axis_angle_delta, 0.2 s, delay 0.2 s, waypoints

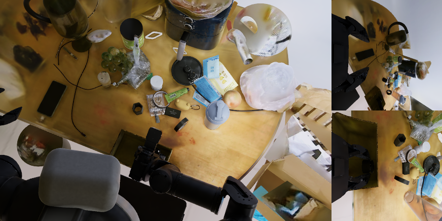R 289 -65 33, 35 0 -94, -1 -100 0, 54. L 265 448 234, 75 -30 -59, -37 -93 0, 92. Camera 131 -184 1410, 24 9 -97, 37 -93 0

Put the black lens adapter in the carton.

right position: -0.1 0.0 -0.1; rotation: 0.24 0.63 0.73 0.2; gripper: 6.2
